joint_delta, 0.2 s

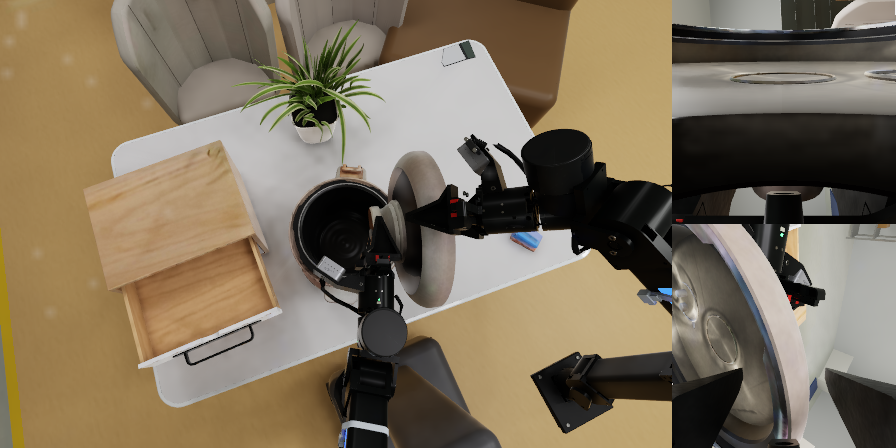R joints 23 94 110 -56 -28 51, 370 -27 540, 40 72 -56, 8 59 81, 69. L joints -34 86 47 40 -8 -89, 407 17 442, 90 -43 -2, 0 6 -100, 43. Camera 271 151 1064, 26 -11 -96, -39 -92 0

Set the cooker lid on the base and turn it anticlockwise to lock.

R476490545436483481501 L497501499507493500457
